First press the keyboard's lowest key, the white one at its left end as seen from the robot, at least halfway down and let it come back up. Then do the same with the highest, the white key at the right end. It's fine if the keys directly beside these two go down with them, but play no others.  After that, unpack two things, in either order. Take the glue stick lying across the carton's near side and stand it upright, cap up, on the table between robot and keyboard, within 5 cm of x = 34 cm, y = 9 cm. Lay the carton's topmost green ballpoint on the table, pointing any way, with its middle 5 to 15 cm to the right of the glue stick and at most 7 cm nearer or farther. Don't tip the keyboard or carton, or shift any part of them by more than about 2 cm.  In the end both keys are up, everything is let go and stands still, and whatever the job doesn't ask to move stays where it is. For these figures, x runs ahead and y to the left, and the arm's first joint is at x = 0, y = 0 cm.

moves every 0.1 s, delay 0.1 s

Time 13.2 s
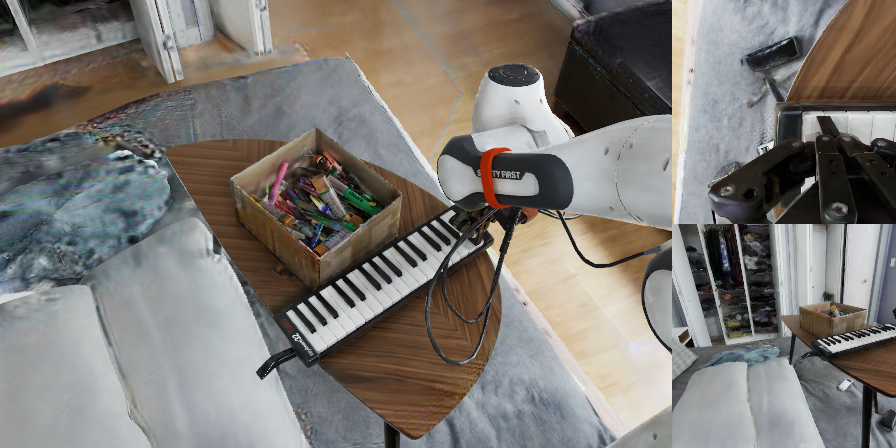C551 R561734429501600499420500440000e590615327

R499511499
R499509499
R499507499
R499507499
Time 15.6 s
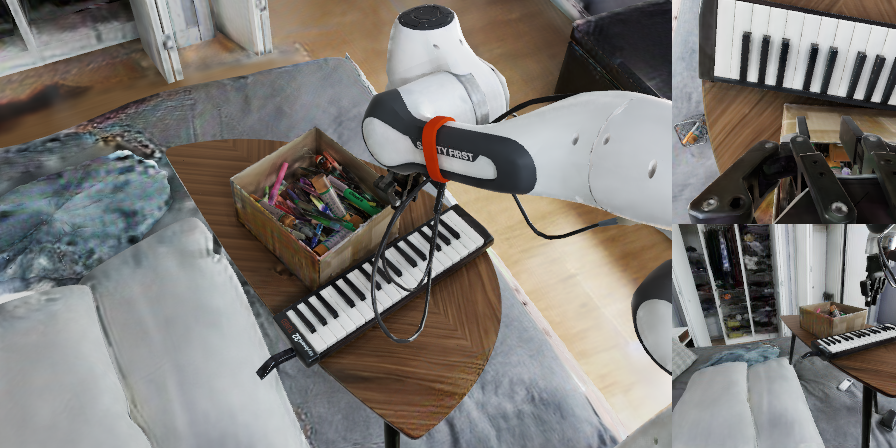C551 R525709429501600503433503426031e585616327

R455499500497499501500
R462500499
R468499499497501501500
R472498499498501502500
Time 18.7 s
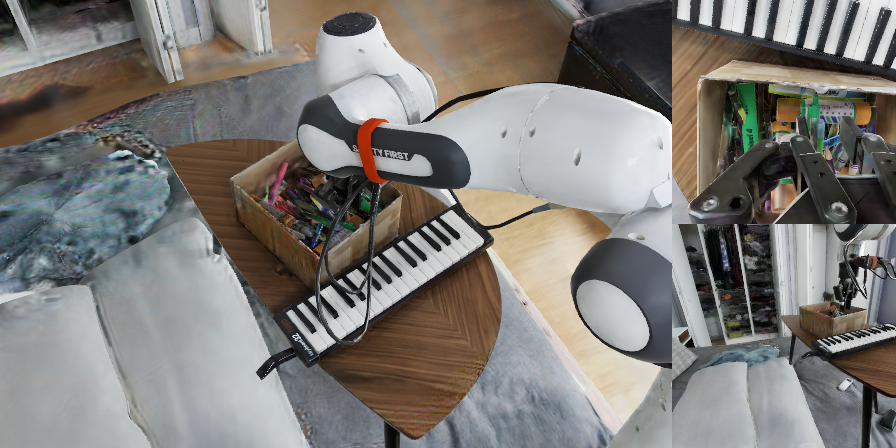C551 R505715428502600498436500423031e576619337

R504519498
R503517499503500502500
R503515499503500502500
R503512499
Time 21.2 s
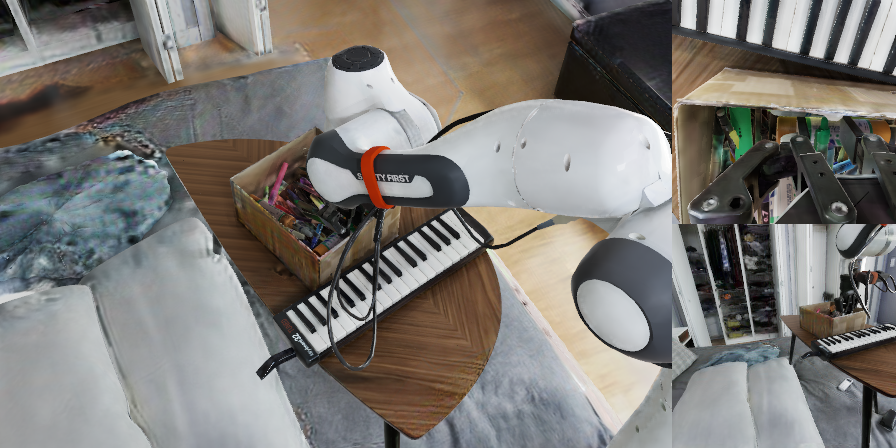C551 R507725427500600501435501424031e576619336

R500500500499500499469
R500500501499500499472
R500500501499500499482
R500500501499500499491
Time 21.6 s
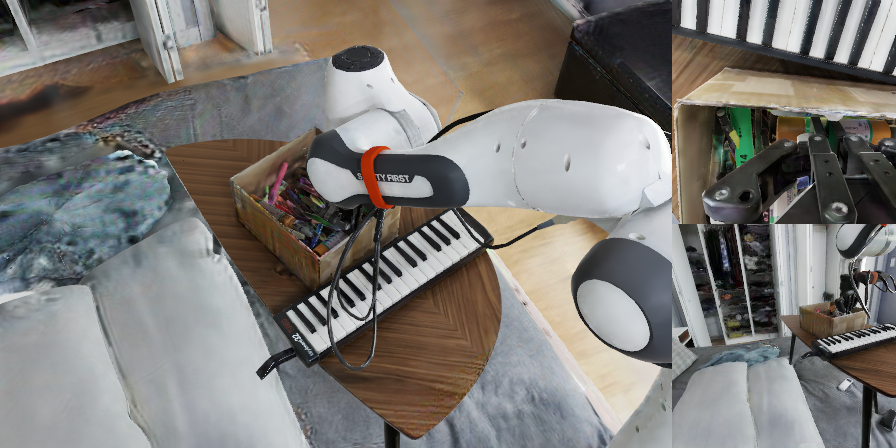C551 R507725427500600501435501424009e576619336

R500500500499500499491
R499500501500500499491
hold
hold
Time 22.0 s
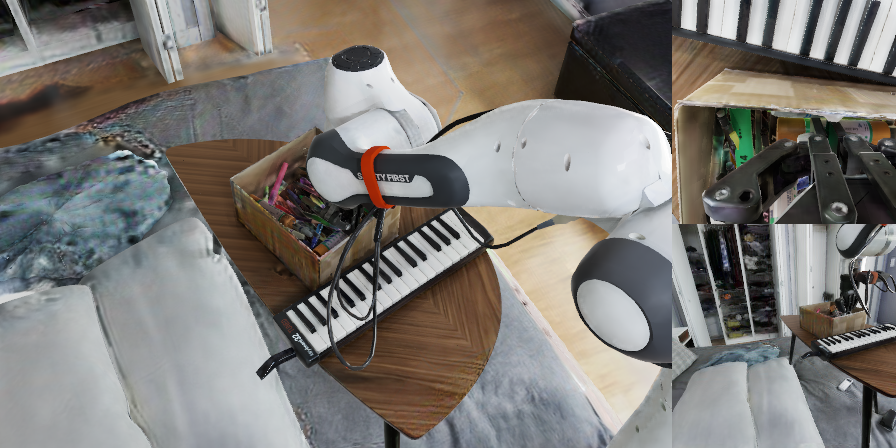C551 R507725427500600501435500424009e576619336

hold
R499501502
R499501502
hold
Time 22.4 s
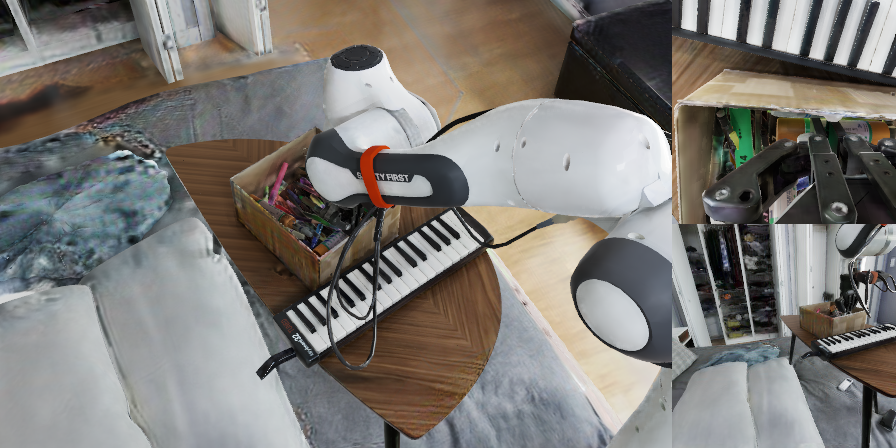C551 R507725427500600500436501423009e576619337

hold
hold
hold
hold
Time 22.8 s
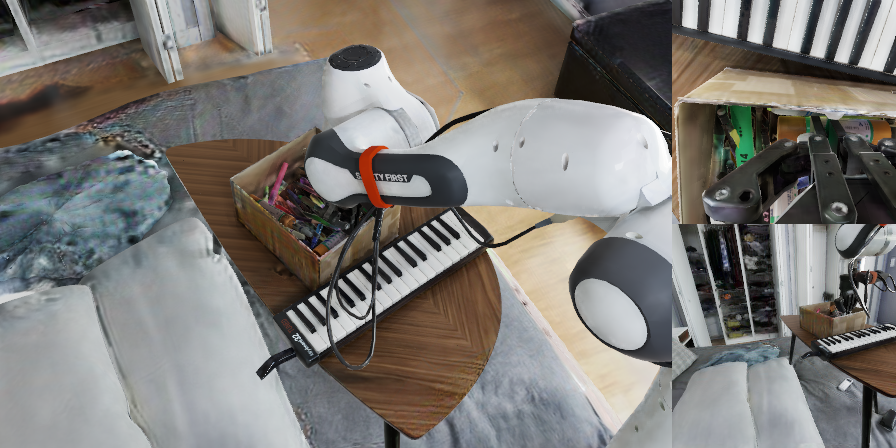C551 R506725428501600501436501424009e576619337

R500488500500498501491
R500476500500496501491
R502454498500492501491
R506437495500488502491
R518444484501485503491
R530458475501483503491
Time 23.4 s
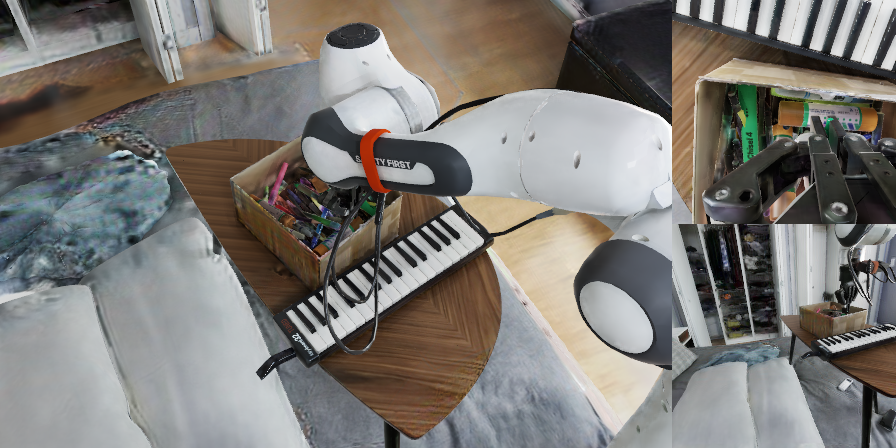C551 R506712428500600501441501419009e578618334

R539475467500482504491
R533489470500486503491
R536497467500486504491
R537501464500485504491
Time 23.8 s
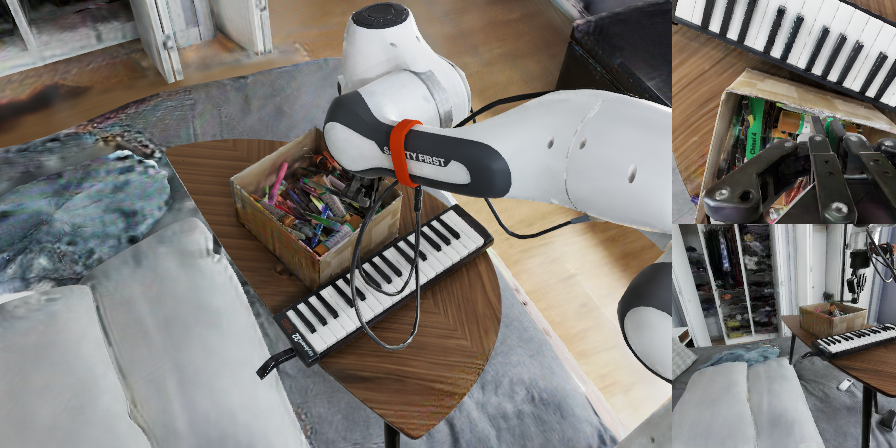C551 R515706422500600502452502412009e585616326

R541503461500484505491
R534502468501487506491
R534505468501487507491
R534508467501486507491
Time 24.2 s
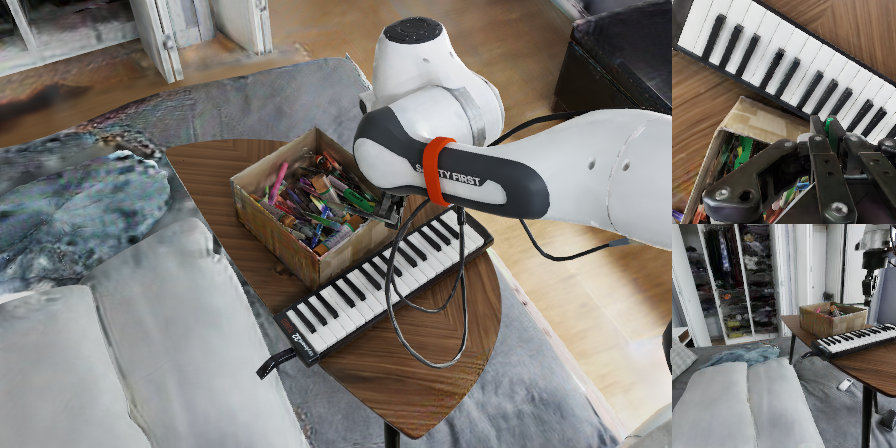C551 R524707415500600500461501408009e590614318

R537511464501485507491
R529509469502488507492
R529512469502489507492
R530516468502489507492
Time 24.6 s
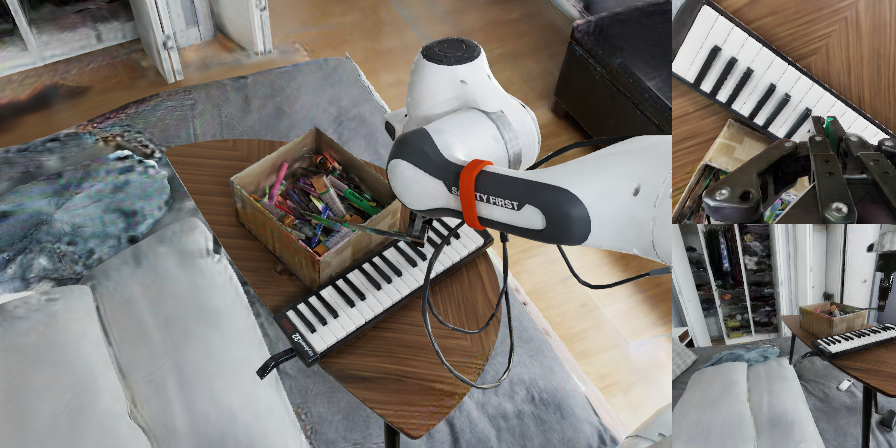C551 R533709408499600500471500404008e597614310

R534521466502488507492
R527517473502490506492
R528520473503490506492
R528522473503489506492
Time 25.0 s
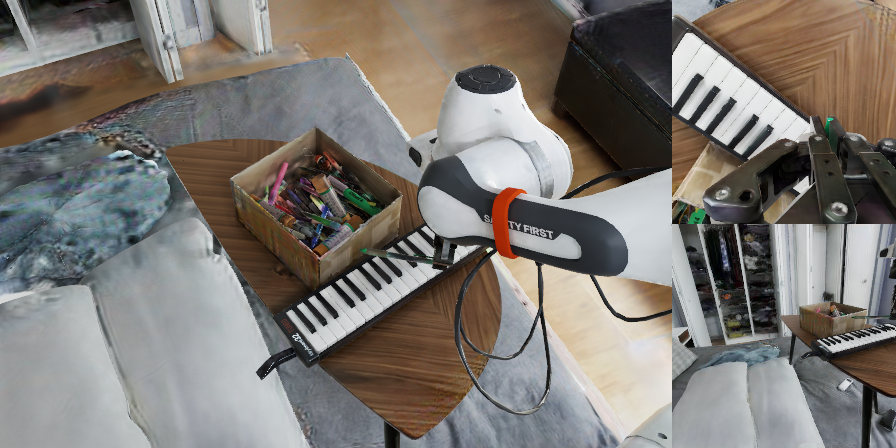C551 R541714401497600499479498402008e603616303

R532527471503489506492
R526522476503491505492
R526524476503491505492
R526527476504490505492
